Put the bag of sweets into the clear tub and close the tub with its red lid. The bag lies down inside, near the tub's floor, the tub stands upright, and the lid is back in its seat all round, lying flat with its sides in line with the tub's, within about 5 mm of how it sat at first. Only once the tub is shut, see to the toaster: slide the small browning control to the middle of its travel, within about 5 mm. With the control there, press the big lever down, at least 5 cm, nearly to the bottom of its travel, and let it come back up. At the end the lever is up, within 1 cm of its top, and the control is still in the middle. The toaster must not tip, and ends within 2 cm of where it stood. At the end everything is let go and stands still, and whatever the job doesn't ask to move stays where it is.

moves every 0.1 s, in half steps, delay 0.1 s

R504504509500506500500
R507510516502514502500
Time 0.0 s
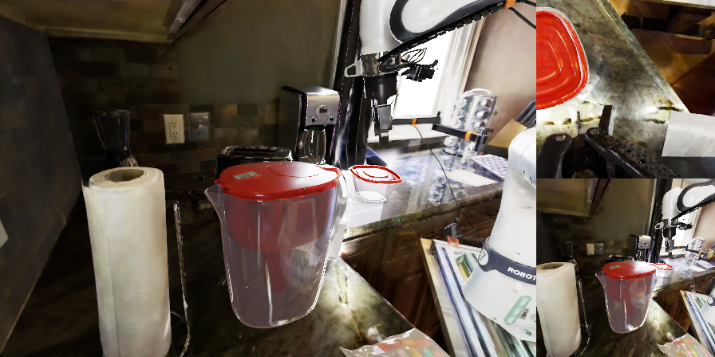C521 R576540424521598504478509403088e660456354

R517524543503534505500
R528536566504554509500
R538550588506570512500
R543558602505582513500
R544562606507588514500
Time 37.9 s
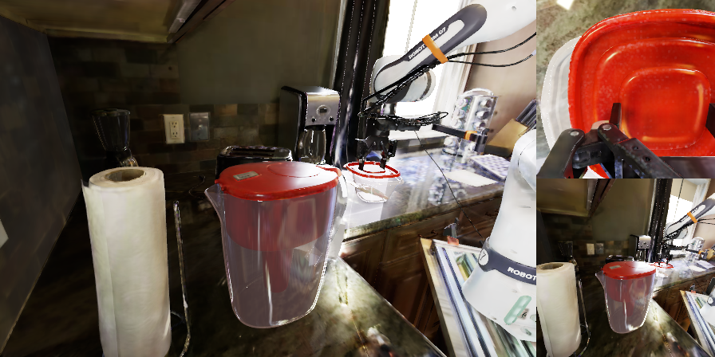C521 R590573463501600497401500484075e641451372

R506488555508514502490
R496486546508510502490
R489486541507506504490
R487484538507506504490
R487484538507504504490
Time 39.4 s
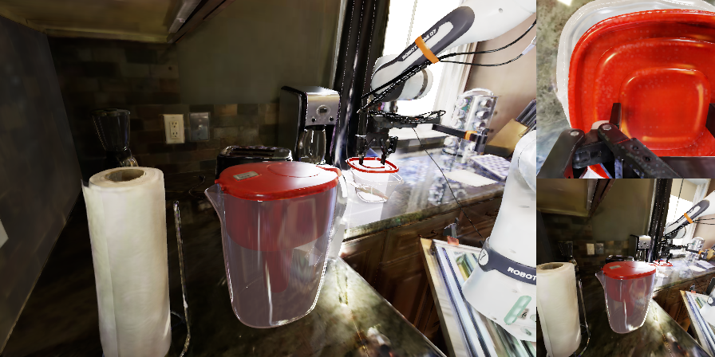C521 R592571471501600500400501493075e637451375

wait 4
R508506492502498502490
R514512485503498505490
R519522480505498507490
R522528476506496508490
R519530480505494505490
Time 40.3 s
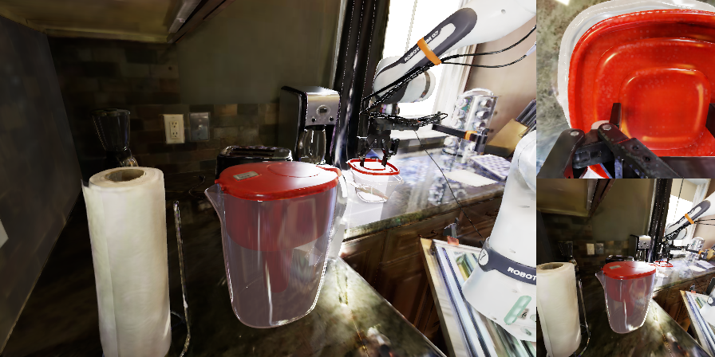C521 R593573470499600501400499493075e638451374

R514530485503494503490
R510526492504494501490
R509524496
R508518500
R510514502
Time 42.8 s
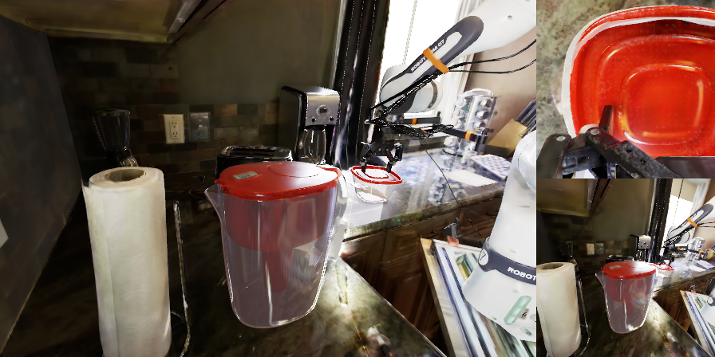C521 R595577469498600504400499490088e640451373

R417428457502488502500
R411448449507466506500
R411464447512446509500
R416480446516430512500
R413488448517422514500
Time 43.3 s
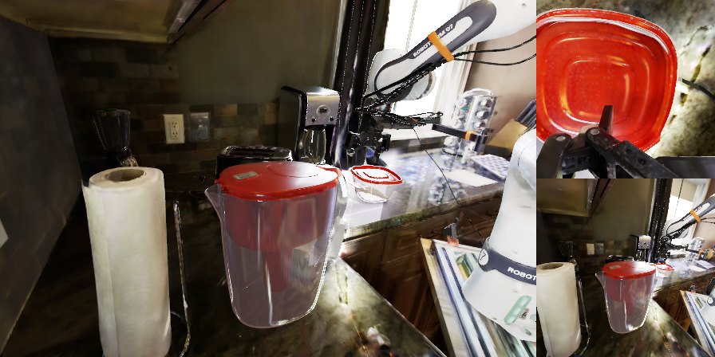C521 R581569464496600507403497477088e643451369

R412492445519418517500
R409492447521418517500
R411492447520416519500
R411492449520416519500
R413490450518416518500
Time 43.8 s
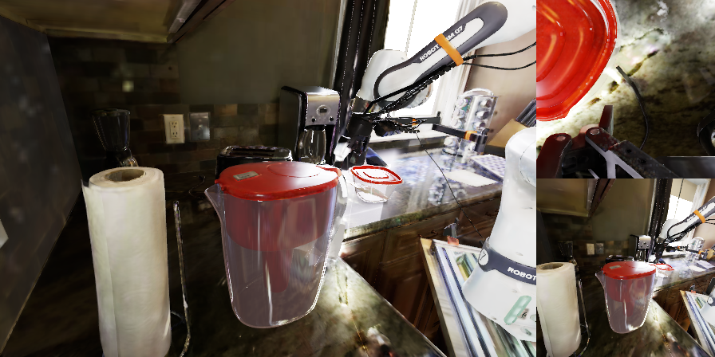C521 R563568456482597514426496432088e647452370

R411490451518418518500
R414490452516424518500
R420492455514430518500
R433492462511440515500
R445492469509450514500
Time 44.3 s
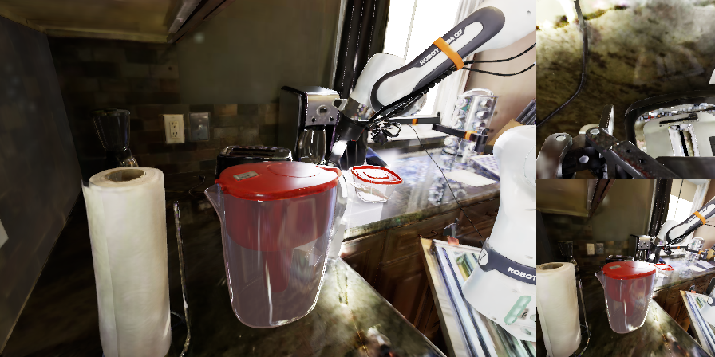C521 R545568447466593513472503404088e649453376

R462492479506464512500
R472490486504474509500
R483488492502484509500
R489486495501492506500
R492486498499496506500
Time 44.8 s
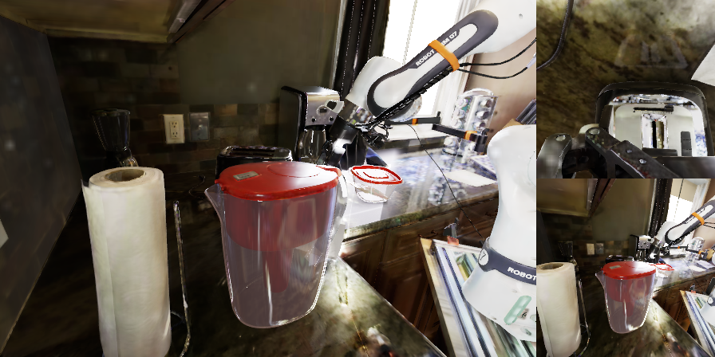C521 R540569444461591510492507401088e649454380

R494486499499498506500
R494486499499498506500
R495488497499498506500
R495488497
R497492497
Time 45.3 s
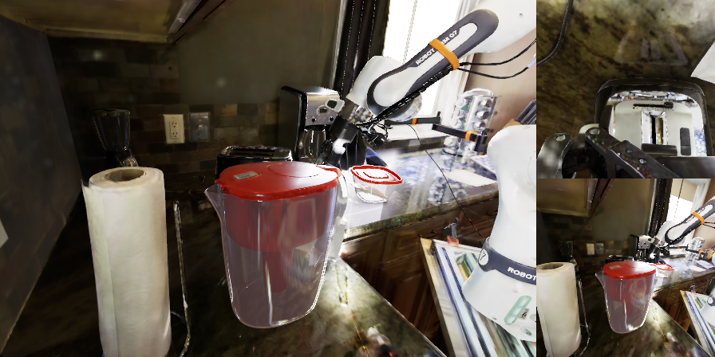C521 R539568444459591509492507401088e649454381

R498496498
hold
hold
R500504498
R500504498
R500504498
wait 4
R492514500
R485528501
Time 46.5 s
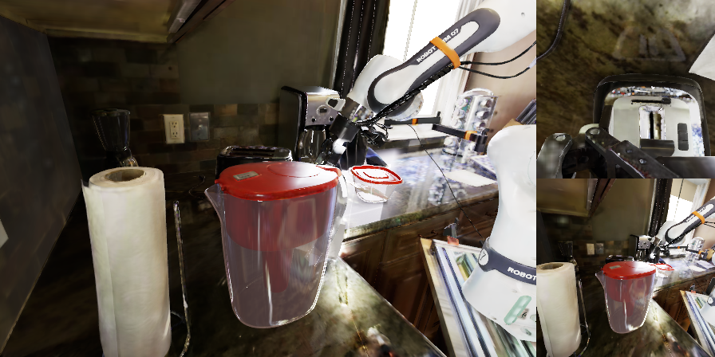C521 R539567443458590508493506400088e649454381

R472554504
R463576508500500498500
R462586512
R459580517503500495500
R457562525505502495500
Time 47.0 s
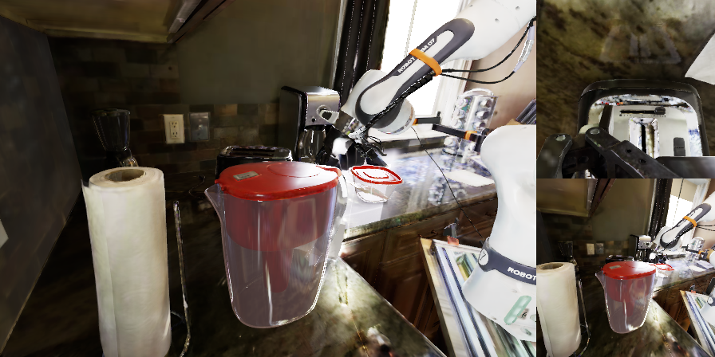C521 R533577440456590505493502400088e640454386

R457544529507502495500
R460530530507500495500
R471516528507500497500
R475508527507500497500
R478504524
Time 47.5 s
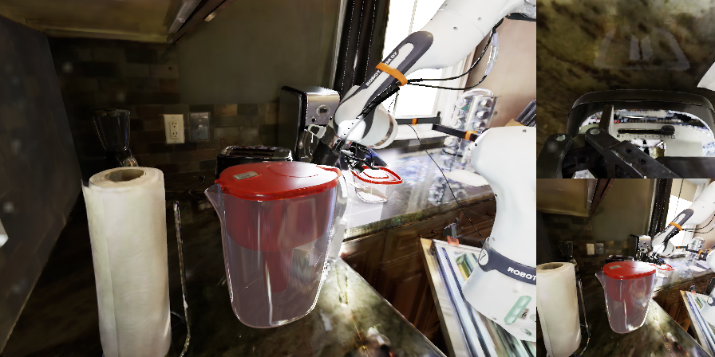C521 R527587441458591506493503400088e625455391

R479504522
R477502519
R478502518
R476500517
R478498516
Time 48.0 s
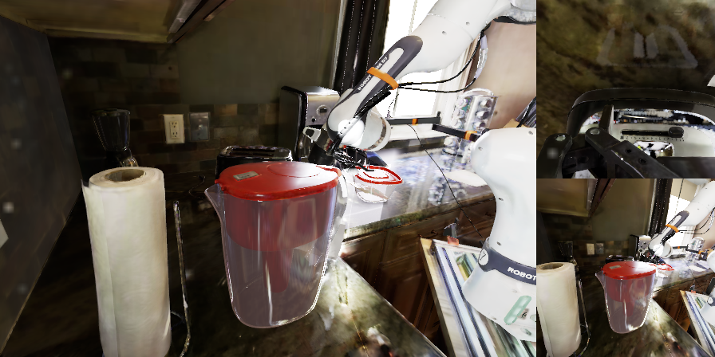C521 R524589442459591506494504400088e621456392

R482496514
R487494513
R491492512
R493492513
R493492513
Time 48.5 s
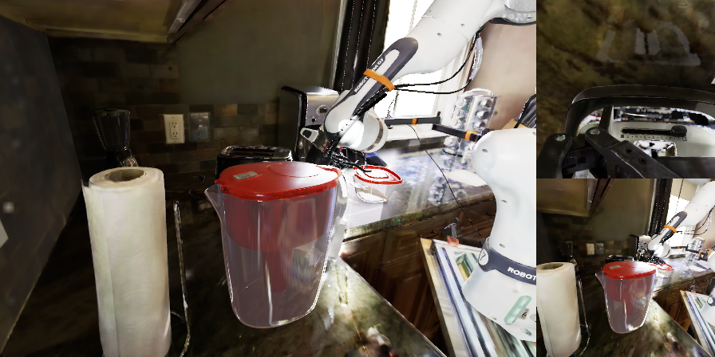C521 R523589443459591507494505400088e619456393

R493494511
R494496507
R498498502
hold
hold
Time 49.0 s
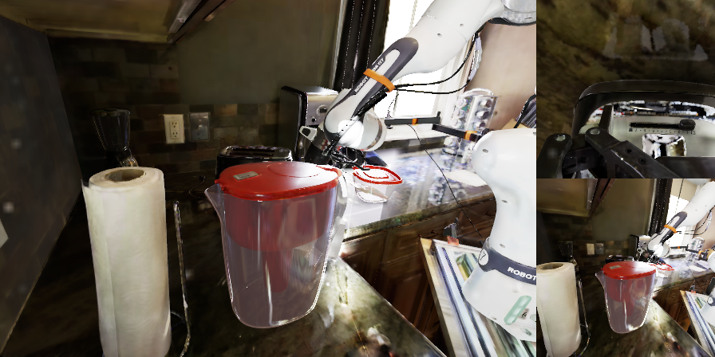C521 R522588444459591508493505400088e619456393

hold
R500500498500500502460
R500500498498500502460
R500502498498500500460
R500500498500500500460
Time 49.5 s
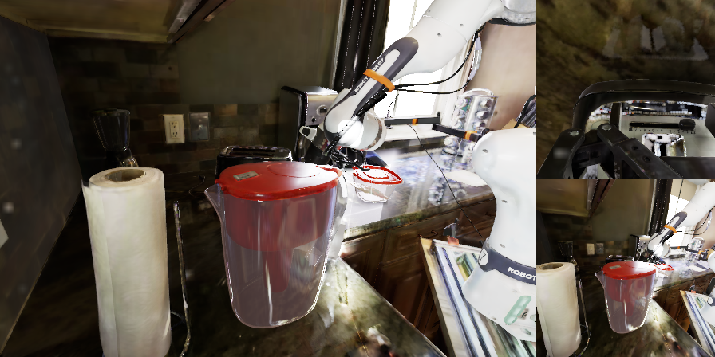C521 R522588444459591508493505400071e619456393

R500500500500500500460
R500500500500500500460
R502500500500500500462
R502500502500500500471
R500500502500500500481
